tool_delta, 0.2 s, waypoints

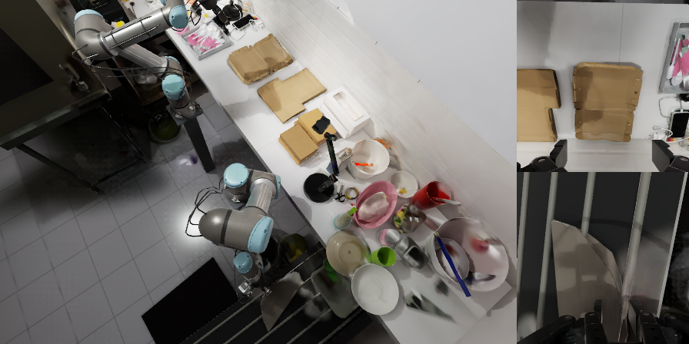R 37 1477 -32, 34 86 -37, -61 50 62, 32. L -176 969 1217, 37 90 25, -57 1 82, 88. Camera 1518, 0 93 38, 100 0 0

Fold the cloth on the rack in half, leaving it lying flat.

R499496483499500500501
